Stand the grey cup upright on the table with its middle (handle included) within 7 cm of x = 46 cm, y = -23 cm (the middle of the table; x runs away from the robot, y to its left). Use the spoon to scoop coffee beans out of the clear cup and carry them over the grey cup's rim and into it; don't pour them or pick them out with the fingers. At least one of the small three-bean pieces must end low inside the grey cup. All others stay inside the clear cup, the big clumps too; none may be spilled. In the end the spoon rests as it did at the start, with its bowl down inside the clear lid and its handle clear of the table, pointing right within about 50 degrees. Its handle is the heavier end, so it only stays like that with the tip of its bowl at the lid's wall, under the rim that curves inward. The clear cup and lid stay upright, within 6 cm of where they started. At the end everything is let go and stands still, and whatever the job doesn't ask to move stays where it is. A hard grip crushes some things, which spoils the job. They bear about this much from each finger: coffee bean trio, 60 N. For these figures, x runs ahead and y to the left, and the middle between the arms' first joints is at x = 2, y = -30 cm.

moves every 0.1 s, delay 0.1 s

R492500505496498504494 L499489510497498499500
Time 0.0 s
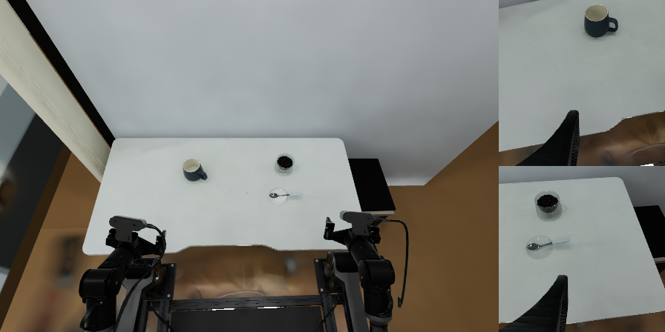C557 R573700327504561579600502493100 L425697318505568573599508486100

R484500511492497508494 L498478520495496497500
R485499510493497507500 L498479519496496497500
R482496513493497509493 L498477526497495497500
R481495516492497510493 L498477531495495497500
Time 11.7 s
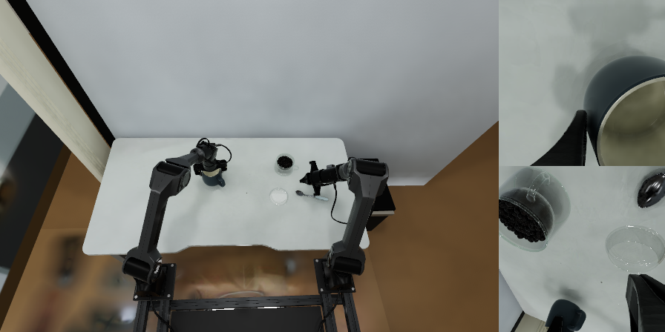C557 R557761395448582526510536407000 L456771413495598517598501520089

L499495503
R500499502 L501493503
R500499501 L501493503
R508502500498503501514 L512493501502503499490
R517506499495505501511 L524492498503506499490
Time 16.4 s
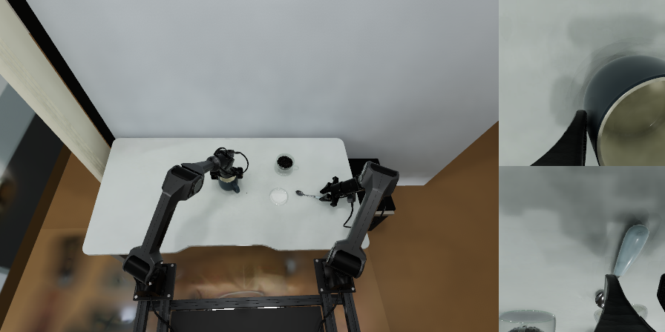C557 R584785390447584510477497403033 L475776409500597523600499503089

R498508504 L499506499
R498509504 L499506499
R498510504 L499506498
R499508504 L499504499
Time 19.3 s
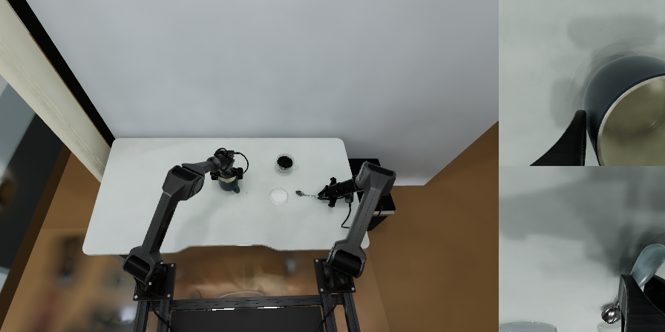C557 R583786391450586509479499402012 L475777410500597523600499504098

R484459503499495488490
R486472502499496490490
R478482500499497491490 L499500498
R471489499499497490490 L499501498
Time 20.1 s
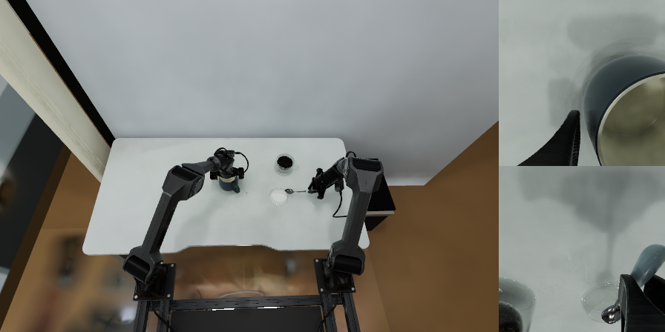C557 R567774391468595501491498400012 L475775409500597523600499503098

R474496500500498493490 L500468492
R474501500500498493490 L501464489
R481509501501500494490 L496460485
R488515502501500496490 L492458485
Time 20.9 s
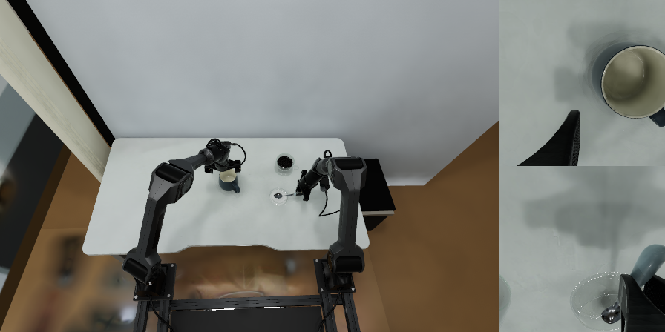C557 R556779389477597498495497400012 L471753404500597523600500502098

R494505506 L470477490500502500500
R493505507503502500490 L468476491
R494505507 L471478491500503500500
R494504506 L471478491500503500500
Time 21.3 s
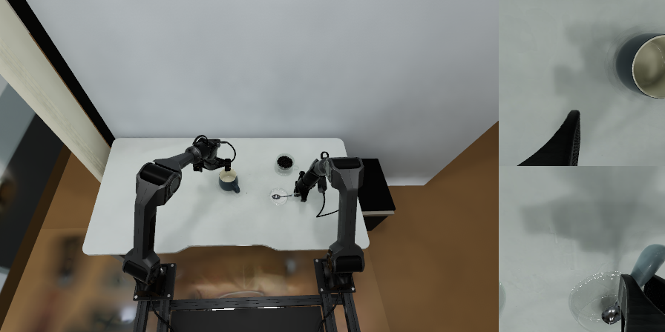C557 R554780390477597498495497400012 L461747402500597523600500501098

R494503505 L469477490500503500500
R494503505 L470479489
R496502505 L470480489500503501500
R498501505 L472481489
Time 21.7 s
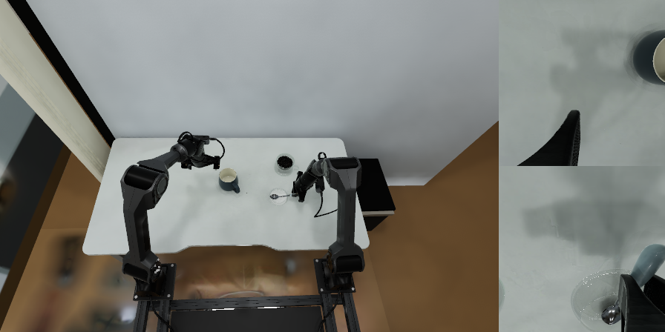C557 R551781390477597499495498400012 L450738400501597523600499498098

R500501504 L475483490
R500501504 L480486491499502500500
R500501504 L483489492
R500501504 L486491492
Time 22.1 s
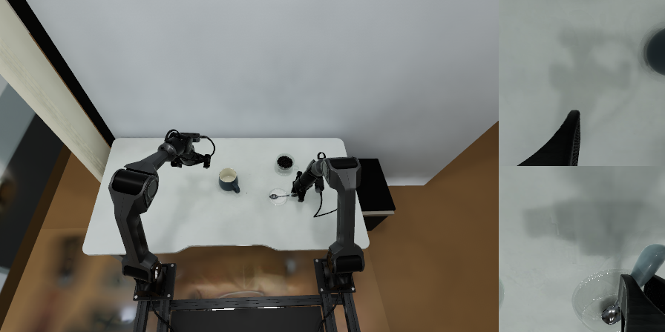C557 R551781390477597499495498400012 L443733398501597523600500496098

R500501504 L489493493
R501500503 L491494493
R501500502 L492495494500501500500
R501501501 L492495494
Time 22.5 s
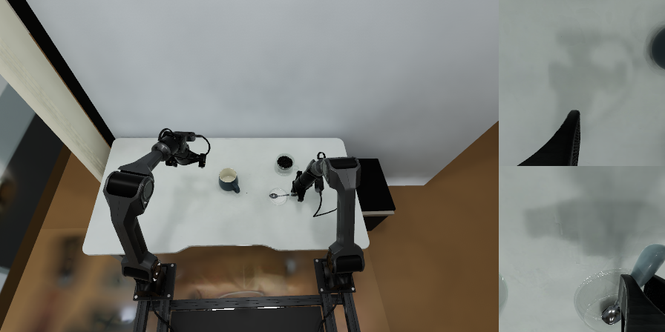C557 R551781391477597500494499400012 L440730397502597523600499495098

L492495494
L493495495499501500500
L495497495
L498498496
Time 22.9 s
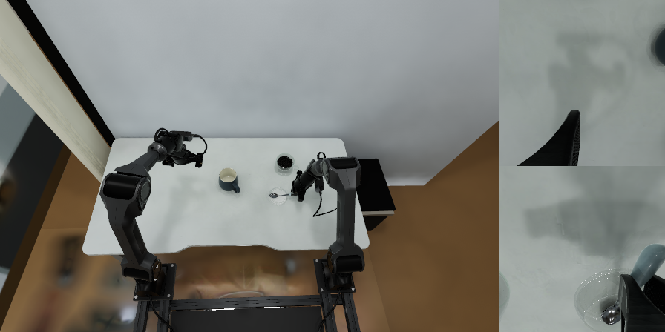C557 R551781391477597501494499400012 L437729396502597523600500494098

L499498497
L500498498
L500498498
L500499498
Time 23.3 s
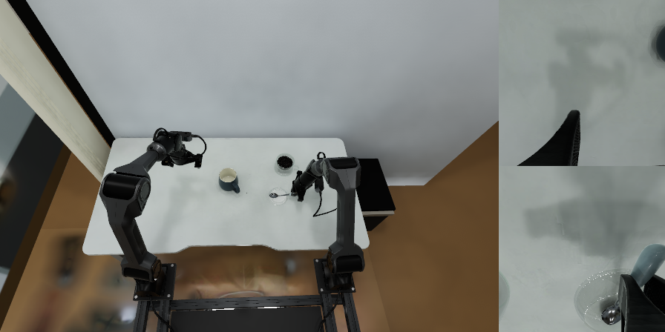C557 R551781391477597501494499400012 L437729395502597522600500494098

hold
L500501498
hold
hold
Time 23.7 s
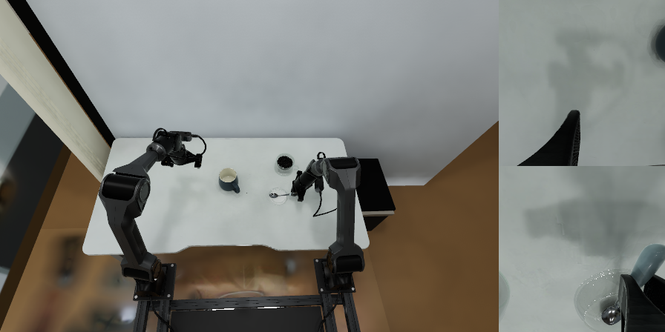C557 R551781391477597501494499400012 L437729395502597523600499494098

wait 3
R500500499499500500523
R500500500499500500523
R500499499500499500516
R499497501
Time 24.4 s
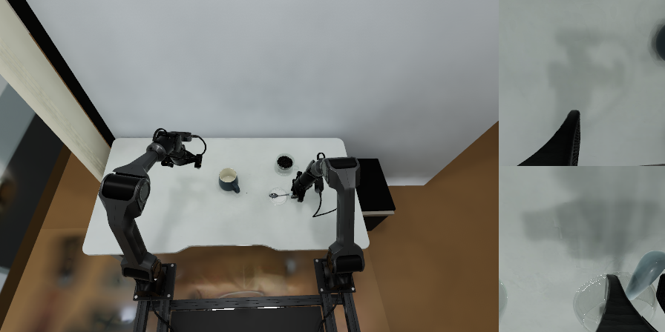C557 R551782391477597500493498400033 L437729395502597522600499494098

R499496501
R499496501
R499497501
R500497501
R500497501
R500499501503498503500
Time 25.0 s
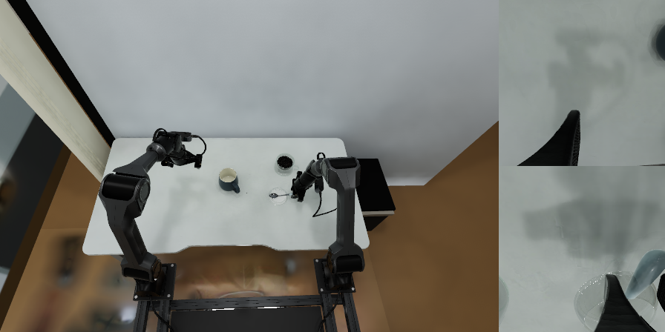C557 R551782391477597501493499400033 L437729395502597522600499494098

R500501500505497506500
R500503499508496510500
R502504498510495512500
R502504499512494513500
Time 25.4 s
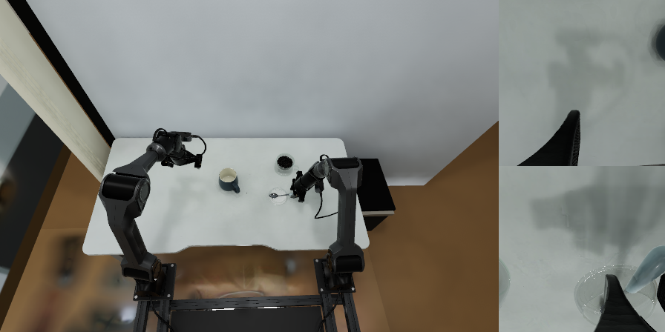C557 R551782392468594507499507400033 L437729395502597522600499494098

R501505499513494514500
R500507497513493515500
R498507495512493516500
R497506495510494514500
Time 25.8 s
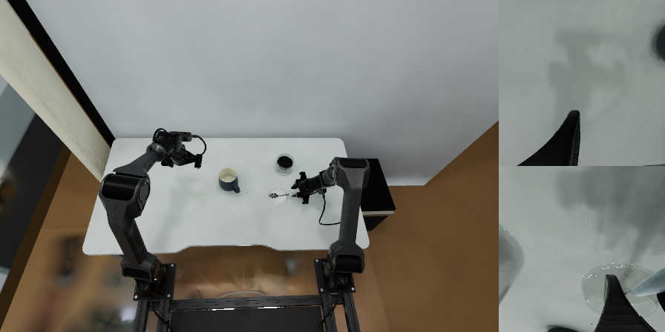C557 R552782393453586519505523403033 L437729395502597522600499494098

R497505495509495512500
R497504495505497508500
R497503495501499505500
R497503495499500503500
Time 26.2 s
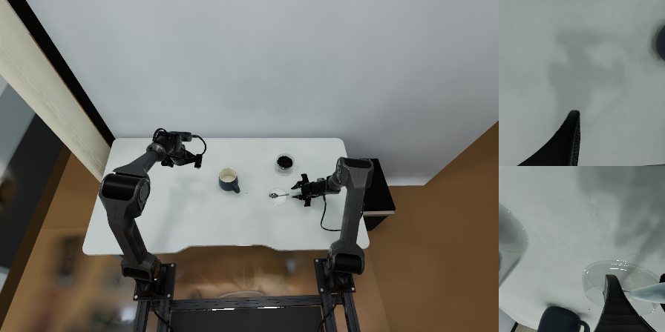C557 R551783393445580523507532406033 L437729395502597522600499494098

R498503494498501503500
R498503494498501503500
R498503494498501503492
R498503495498501502492
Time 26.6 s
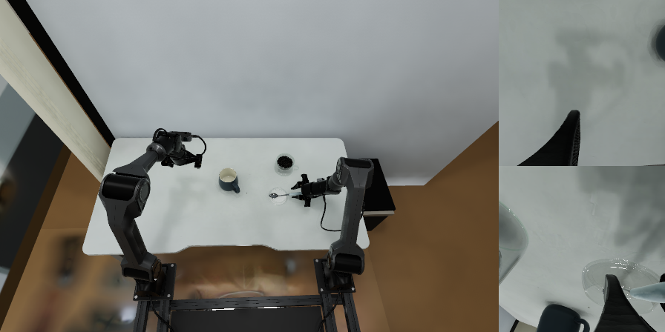C557 R551783393444580523507532405031 L437729395502597522600499494098

R499502497
hold
hold
hold
R500500500500500500474
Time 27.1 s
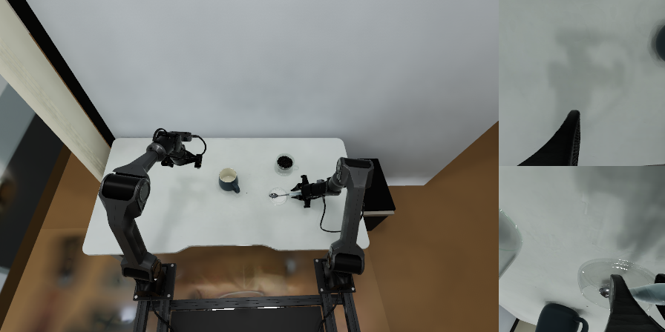C557 R551783392443579522506531405026 L437729395502597522600499494098

R500500500500500500474
R500500500500500500488
R500500500500500500489
R500500500500500500489
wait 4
R504496500
R508493499
R512489499
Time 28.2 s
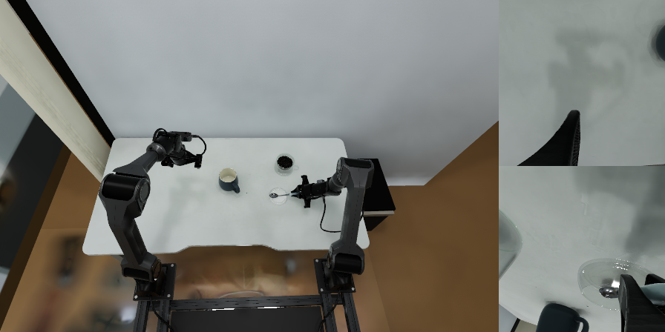C557 R551783391443579522505530405012 L437729395502597522600499494098

R514484500
R512470502503498498490
R509459502504497498490
R506450506506496496490
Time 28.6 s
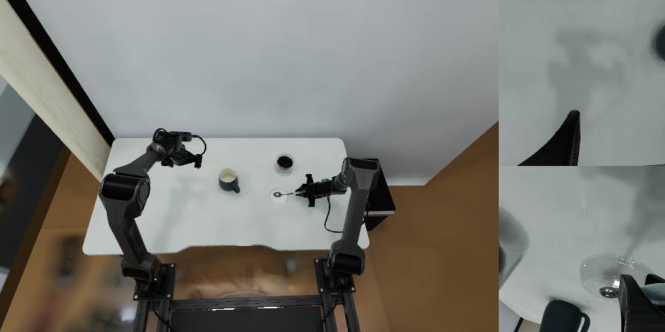C557 R556776391444579523505531405012 L437729395502597522600499494098

R505446509507495495490
R505452522511493493490
R506459534514491491490
R506470544516490490490
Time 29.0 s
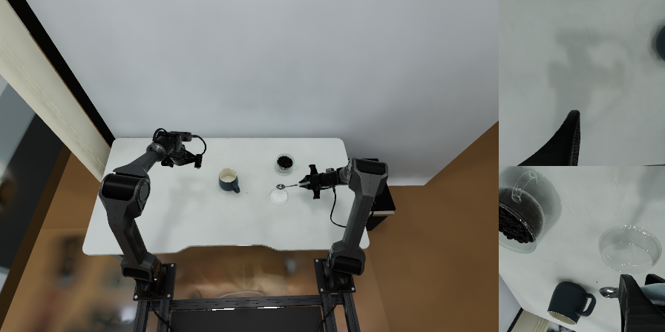C557 R558762396447580527513539409012 L437729395502597522600499494098

R505476549517490489490
R504483540515492490490
R504486540514492490490
R505489542515492489490
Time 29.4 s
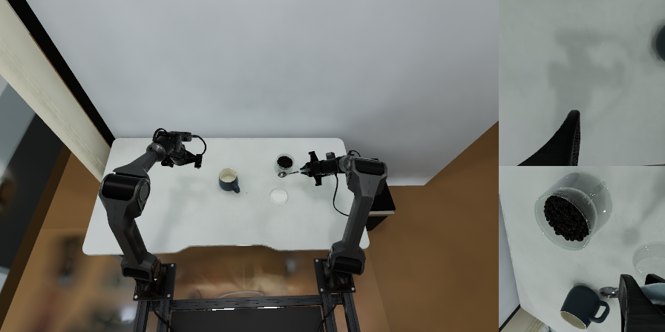C557 R559756408450579534523550417012 L437729395502597522600499494098

R505490537513493490490
R505490539514492489490
R504490540514492489490
R504492535512493490490
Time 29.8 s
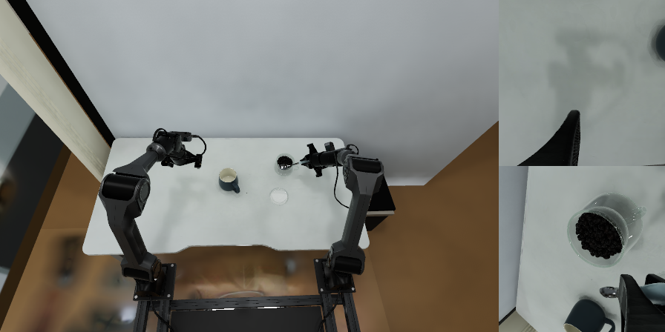C557 R560754421454578542534559427012 L437729395502597522600499494098

R504494531510494492490
R504497528509496493490
R503498527508496494490
R502497521507497494490
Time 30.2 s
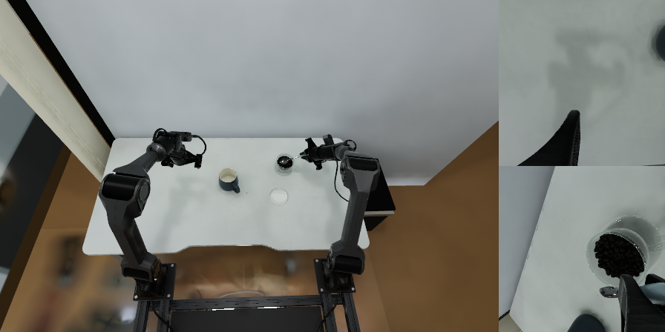C557 R560755428455578545540562432012 L437729395502597522600499494098

R502496519506497495490
R502496517506497495490
R502496517506498495490
R502496517506498496490
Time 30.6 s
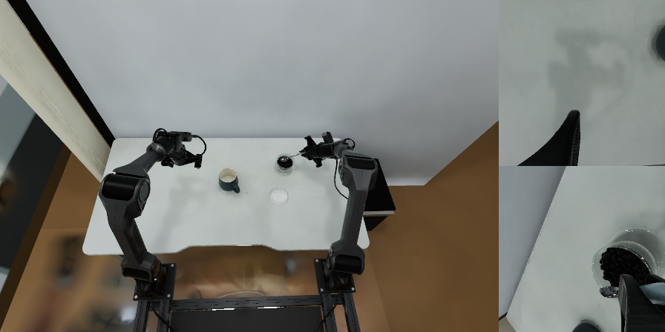C557 R561756432456577547543563436012 L437729395502597522600499494098

R502495517506498496490
R502495517506498496490
R501494515505498496490
R501494512504498496490
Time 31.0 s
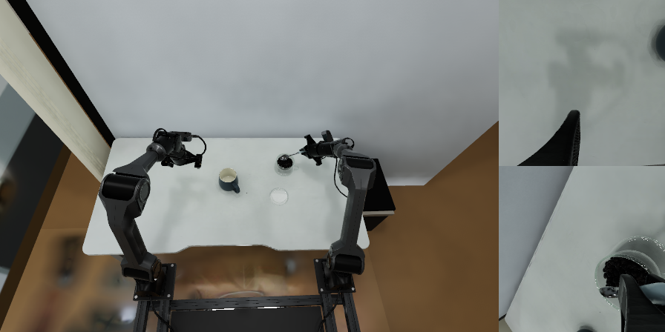C557 R561757435457576548544564437012 L437729395502597522600499494098

R501494509504499497490
R500493508503499497490
R500493507503499497490
R500493507503500498490
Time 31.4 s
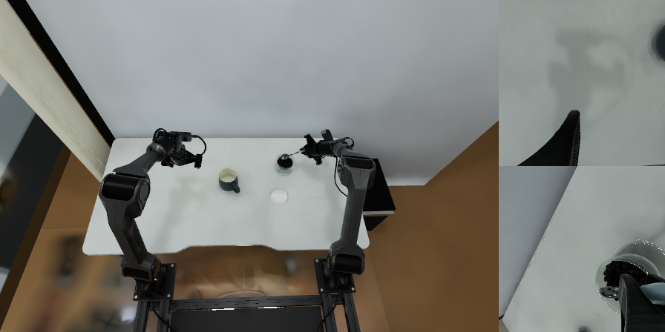C557 R561757435457576548546564438012 L437729395502597522600499494098

R501494506503500498490
R501495505
R501496504
R501497503
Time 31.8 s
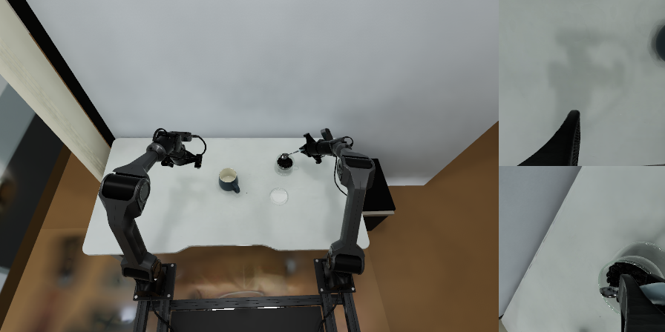C557 R561756436458576549547565440012 L437729395502597522600499494098

R500498501
hold
hold
hold
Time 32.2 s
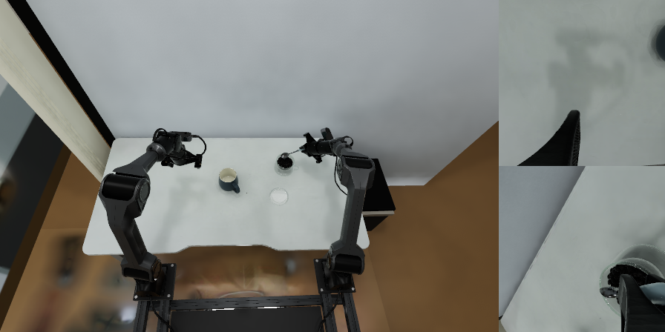C557 R561756437458576549547565440012 L437729395502597522600499494098

R499505497
R499512494
R499518493
R499522493
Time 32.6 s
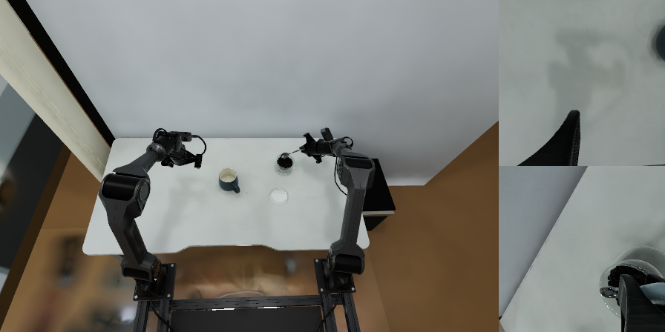C557 R561756437458575551548566442012 L437729395502597522600499494098

R499522492
R498520490
R498517487498500502490
R498514485498500503490
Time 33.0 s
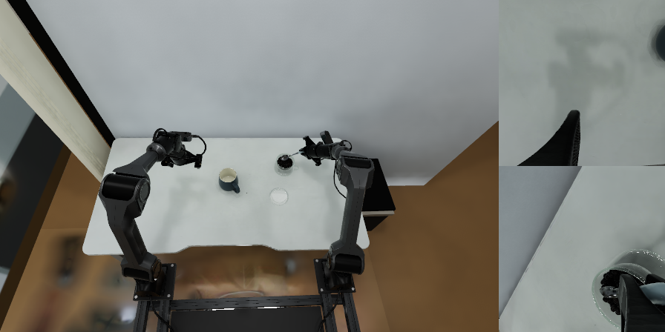C557 R561760436459575552548566442012 L437729395502597522600499494098

R498513484498500504490
R498511484497500504490
R500508484497500504490
R500506485498500505490
